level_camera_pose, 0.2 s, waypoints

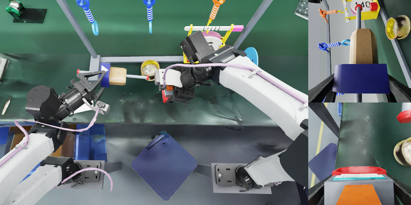R 42 575 220, -56 82 -6, -7 3 100, 65. L -177 524 249, 70 14 70, -18 98 -1, 60. Camera 715, -1 95 30, 100 2 0
R510644305444582494493503600065 L456631312570514570482598499060

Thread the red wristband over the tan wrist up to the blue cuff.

R507640311440580499499500600025 L456631312570513570482598499020
